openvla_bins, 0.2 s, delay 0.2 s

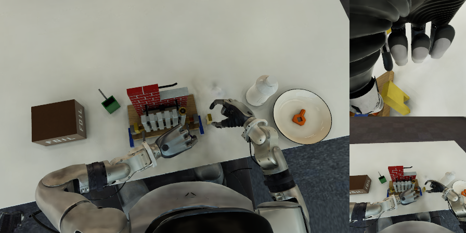R 119 -1 692, -71 25 65, 7 95 -29, 42, tips -9 -64 139, -9 -120 138, 3 -76 82, 19 -75 79, 34 -83 75. L 28 70 680, 25 -12 96, 89 -36 -27, 46, tips -13 69 135, -14 128 132, 1 81 78, 15 83 79, 31 83 74. Camera 718, 0 -28 -96

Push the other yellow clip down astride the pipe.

125 129 132 129 129 127 33 130 123 126 129 135 126 128 128 128 128 128 128 128 128 128 128 128 128 128 128 128 149 128 128 128 128 128 128 128 128 128 128 128 128 128 128 128
